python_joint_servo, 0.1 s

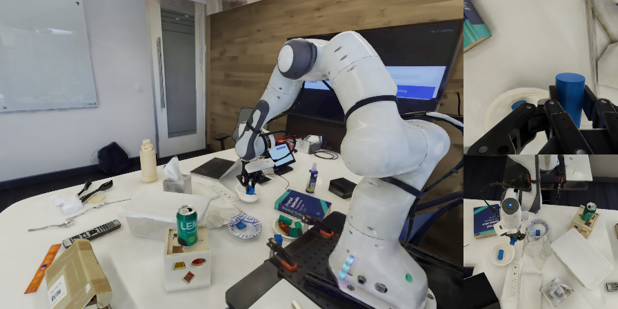R joints -17 43 -2 -112 -15 155 12, 568 -197 116, -3 -12 -99, 29 95 -12, 29. Camera -100 559 650, 69 -64 -34, -67 -74 4
arm.servo_j([-0.293, 0.748, -0.028, -1.959, -0.268, 2.707, 0.204])
arm.gripper.move(0.029)

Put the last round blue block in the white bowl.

arm.servo_j([-0.410, 0.884, 0.063, -1.704, -0.216, 2.575, 0.017])
arm.gripper.move(0.000)
